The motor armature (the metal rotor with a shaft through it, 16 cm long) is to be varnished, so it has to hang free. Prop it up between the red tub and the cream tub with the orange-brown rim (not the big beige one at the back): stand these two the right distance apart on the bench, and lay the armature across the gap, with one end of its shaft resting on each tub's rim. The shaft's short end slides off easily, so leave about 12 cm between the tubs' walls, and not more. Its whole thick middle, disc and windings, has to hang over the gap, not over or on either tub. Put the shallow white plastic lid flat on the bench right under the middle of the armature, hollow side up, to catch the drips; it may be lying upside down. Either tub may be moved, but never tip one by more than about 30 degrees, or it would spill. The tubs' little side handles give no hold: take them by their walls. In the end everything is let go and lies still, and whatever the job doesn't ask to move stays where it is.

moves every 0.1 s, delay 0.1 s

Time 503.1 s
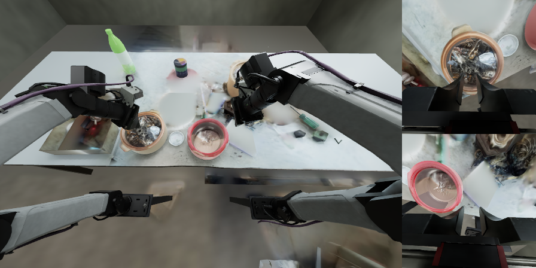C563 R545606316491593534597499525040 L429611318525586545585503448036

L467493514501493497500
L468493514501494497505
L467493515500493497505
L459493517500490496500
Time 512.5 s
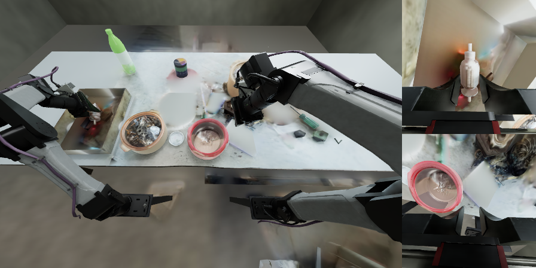C563 R545606316491593534597499525040 L349637350500584555589474538047

L510435491501520506490
L510413492505523507490
L506422500508518507490
L520426500510521507490
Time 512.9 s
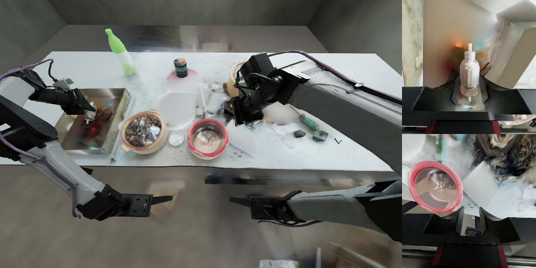C563 R545606316491593534597499525040 L350627347504587550594481527047

L536430497508524505490
L534435499509521503490
L541435506512520504490
L545439510515519505490
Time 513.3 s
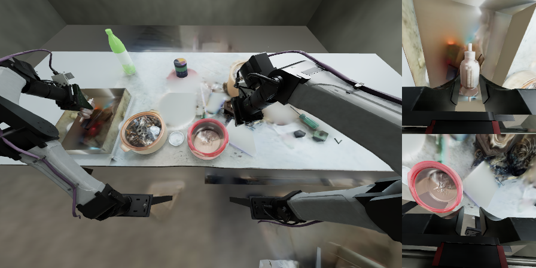C563 R545606316491593534597499525040 L356620345510588546598483511047

L551446509515519506490
L540453511514515504490
L538459515515515505490
L537463517516514505490
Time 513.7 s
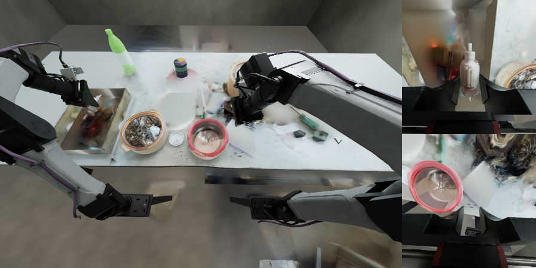C563 R545606316491593534597499525040 L370614345514588545599486496047

L543465513515515505490
L535461514515513505490
L535459517516514505490
L536460517517514506490
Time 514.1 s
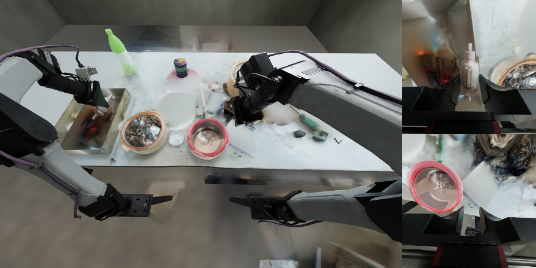C563 R545606316491593534597499525040 L382615346519588544598488483047

L541463514516515506490
L534464513514513505490
L535464515515513505490
L535464515515513505490
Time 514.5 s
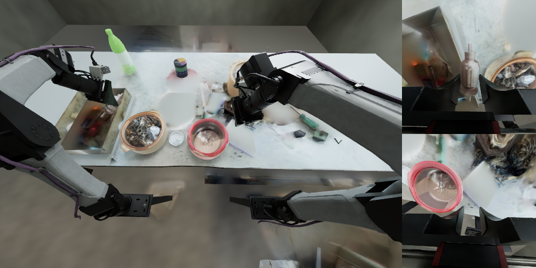C563 R545606316491593534597499525040 L396614348522587544595491469047

L540465513515514505490
L533464513514512504490
L535464513515512504490
L535465513515512504490
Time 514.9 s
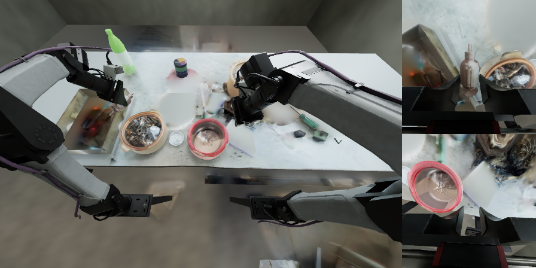C563 R545606316491593534597499525040 L408613349525587542591494458047

L540466511515514505490
L534465512515512504490
L535465508516514503490
L535465504516515503490
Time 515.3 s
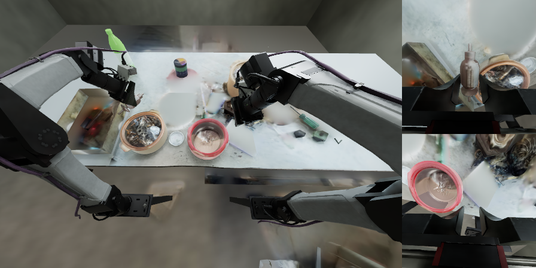C563 R545606316491593534597499525040 L420613349527588540585498447047

L535465501516516503490
L538465497518519503490
L541465493519521503490
L532466495518518502490
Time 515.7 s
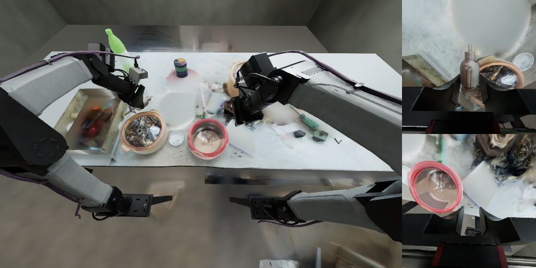C563 R545606316491593534597499525040 L431613344530587538575503434047

L531465494519519501490
L532466494520520501490
L529468493519519500490
L535467491519521500490
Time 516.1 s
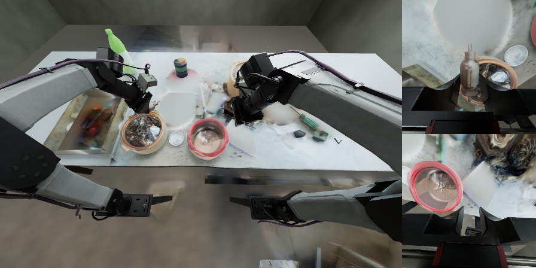C563 R545606316491593534597499525040 L438613338533587537564508424047

L537467491519522500490
L534468494518519499490
L536469491518520499490
L537470490518521499490
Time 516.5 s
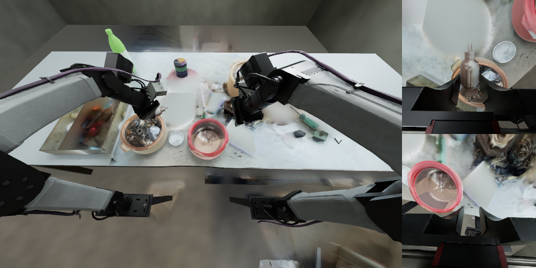C563 R545606316491593534597499525040 L448612331537586534548514413047

L532471492518519498490
L535471491518520498490
L536471491518521498490
L533471493517519498490
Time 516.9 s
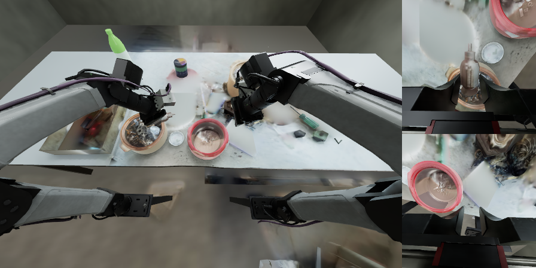C563 R545606316491593534597499525040 L457611324541586531531519407047

L536471491517520497490
L537472489518520497490
L533473491517518497490
L532478492517519497490
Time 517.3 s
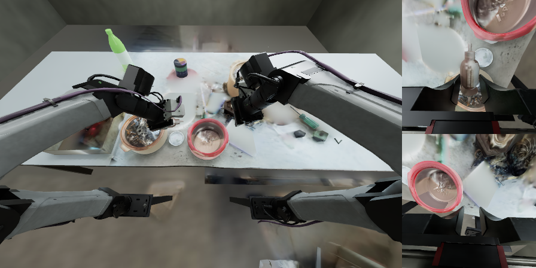C563 R545606316491593534597499525040 L467611317544586527512524404047

L527482498517518496490
L524484500516517496490
L519486505515513495490
L516485510514508494490
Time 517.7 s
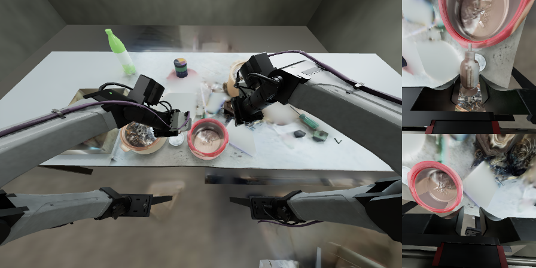C563 R545606316491593534597499525040 L474615311546586522494527404047

L512485513514505493490
L512484514513504492490
L512483514513503492490
L513481515512503492490
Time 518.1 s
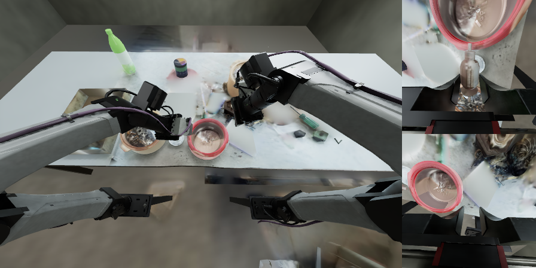C563 R545606316491593534597499525040 L473618310546586522492528404047

L513481515512503492490
L513482515512503492490
L512482514511503492490
L511481513511503493490
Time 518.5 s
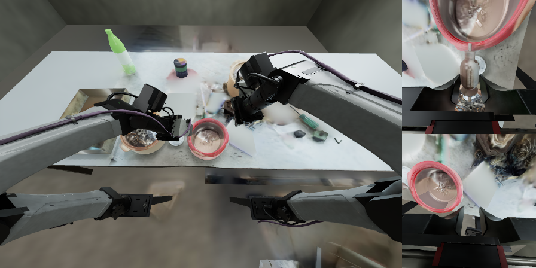C563 R545606316491593534597499525040 L474620310546586523492530405047

L512478513511503493490
L512477513511503493490
L512477513510503493490
L512477513510503493490
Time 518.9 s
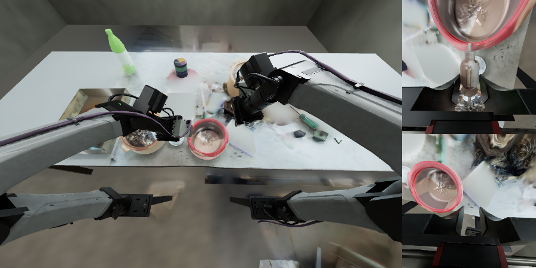C563 R545606316491593534597499525040 L474620311546586523492530405047

L512477513510503493490
L512477513510503493490
L512477513510503493490
L512477513510503493490
L511478512509503493490
L510480509508503494490
L508484506506502495490
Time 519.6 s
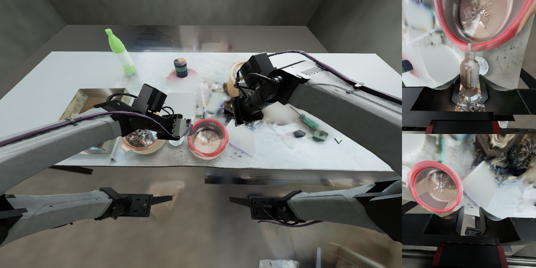C563 R545606316491593534597499525040 L475618312548584527491535407047

L507488504504502496490
L506490503503502496490
L506490503503502496490
L506490503502501496490
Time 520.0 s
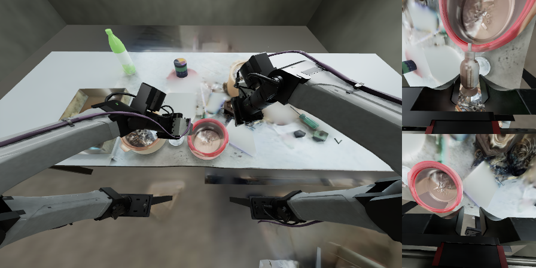C563 R545606316491593534597499525040 L475617313549583528491537407047

L506490503502501496490
L506490503502501496490
L506490503502501496490
L506490503502501496490
L506490503502501496490
L505491503502501496490
L504491503502501497490
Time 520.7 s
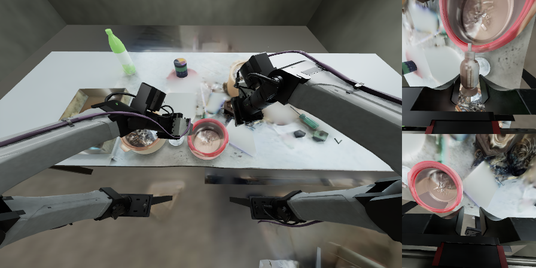C563 R545606316491593534597499525040 L476617313550582528491537407047

L503493503502500498490
L502494503
L502495503
L502495503
L500497504
L498499504503499499490
L497501504503499499490
